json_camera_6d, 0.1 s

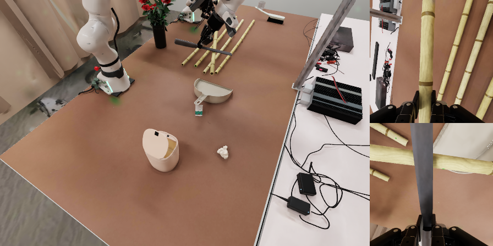R 79 -414 968, -50 51 70, 5 82 -57, 17. L 206 -675 1178, 70 60 40, -67 34 66, 21. Camera 770, -3 -61 -79
{"right": {"position": [0.079, -0.414, 0.968], "rotation": [0.863, 0.251, 0.438, 0.050, 0.821, -0.569], "gripper": 0.017}, "left": {"position": [0.206, -0.675, 1.178], "rotation": [-0.259, 0.729, -0.634, -0.669, 0.338, 0.662], "gripper": 0.021}}

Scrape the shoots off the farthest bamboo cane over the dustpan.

{"right": {"position": [0.065, -0.379, 0.950], "rotation": [0.870, 0.222, 0.441, 0.075, 0.823, -0.564], "gripper": 0.000}, "left": {"position": [0.206, -0.675, 1.178], "rotation": [-0.257, 0.729, -0.635, -0.669, 0.340, 0.661], "gripper": 0.000}}
